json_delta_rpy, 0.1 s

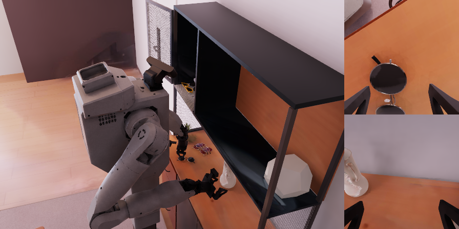R 366 -238 303, 93 2 -36, 2 -100 0, 89. L 421 332 40, 1 1 -100, 58 81 1, 71. Base. Head 17 57. Camera -327 -1143 1521, 34 75 -56, 91 -41 0

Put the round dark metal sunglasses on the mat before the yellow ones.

{"left": {"position": {"x": -4.5, "y": 1.0, "z": -7.9}, "rotation": {"roll": 0.3, "pitch": 0.6, "yaw": 0.0}, "grip": 0.80}}
